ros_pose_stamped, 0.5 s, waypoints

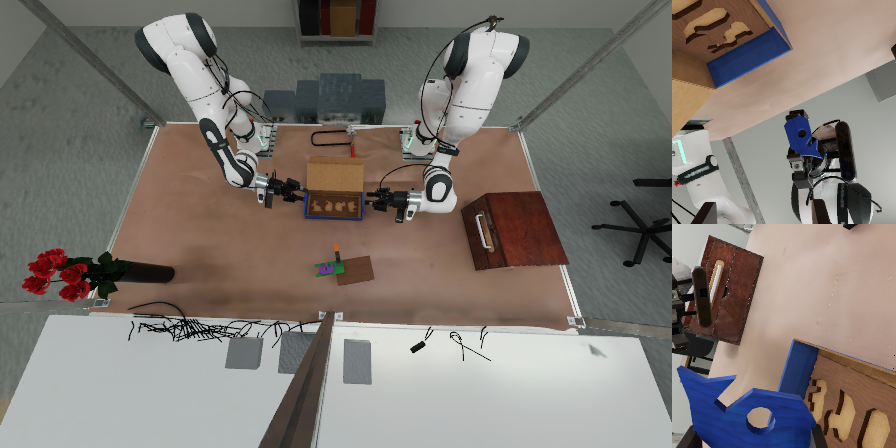R 423 -138 191, 13 94 -31, 27 -34 -90, 62. L 459 161 238, -15 -96 -25, 89 -24 39, 55. Camera 854 35 1063, -31 -2 -95, -2 100 -1
right_pose: {position: {x: 0.4228, y: -0.1384, z: 0.1907}, orientation: {x: -0.806, y: -0.072, z: -0.133, w: 0.572}}
right_gripper: {position: 0.0620}
left_pose: {position: {x: 0.4592, y: 0.1613, z: 0.2376}, orientation: {x: 0.692, y: 0.379, z: -0.376, w: 0.486}}
left_gripper: {position: 0.0548}

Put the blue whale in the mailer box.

right_pose: {position: {x: 0.4507, y: -0.0496, z: 0.2079}, orientation: {x: -0.726, y: -0.146, z: -0.178, w: 0.648}}
right_gripper: {position: 0.0212}
left_pose: {position: {x: 0.4642, y: 0.1287, z: 0.2414}, orientation: {x: 0.570, y: 0.417, z: -0.419, w: 0.570}}
left_gripper: {position: 0.0551}
